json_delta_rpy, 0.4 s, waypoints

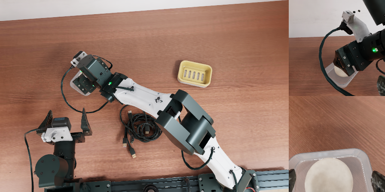R 428 231 69, 55 55 -63, 71 -71 0, 84. L 244 259 167, 99 3 -11, 2 -100 -5, 96. Camera 72 30 786, 32 -2 -95, -7 -100 0

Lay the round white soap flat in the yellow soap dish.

{"right": {"position": {"x": -6.5, "y": 5.7, "z": -16.0}, "rotation": {"roll": -1.0, "pitch": 1.1, "yaw": 0.1}}, "left": {"position": {"x": 0.0, "y": 0.0, "z": 0.1}}}
